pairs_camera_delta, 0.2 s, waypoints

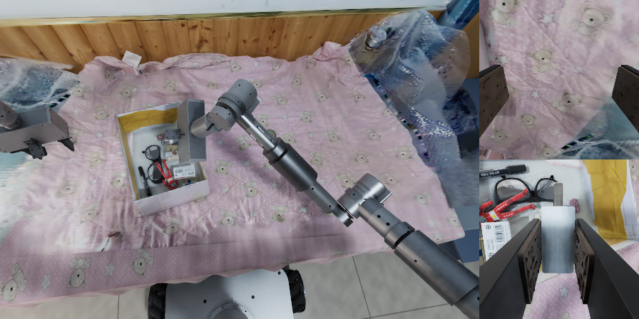R -181 -59 752, -50 7 87, -4 -100 5, 19. L -514 -28 717, -10 34 94, -94 28 -21, 75. Camera 872, 6 -41 -91

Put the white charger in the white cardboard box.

R: position x=+0 y=+0 z=+0 grip=-5 | L: position x=+0 y=+0 z=+0 grip=-1
